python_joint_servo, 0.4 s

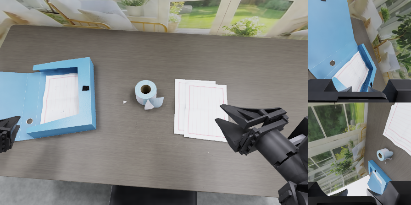R joints -9 64 63 -23 -37 86, 334 -139 325, 82 47 -32, -37 1 -93, 43. L joints 53 82 49 3 33 -44, 322 454 156, 87 25 -43, 49 -35 80, 38. Camera 151 3 749, 43 4 -90, 9 -100 0
right.servo_j([-0.165, 1.112, 1.100, -0.402, -0.641, 1.502])
right.gripper.move(0.043)
left.servo_j([0.927, 1.439, 0.858, 0.047, 0.580, -0.767])
left.gripper.move(0.038)

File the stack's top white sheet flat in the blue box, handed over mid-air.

right.gripper.move(0.044)
left.servo_j([0.931, 1.444, 0.860, 0.039, 0.586, -0.762])
left.gripper.move(0.040)
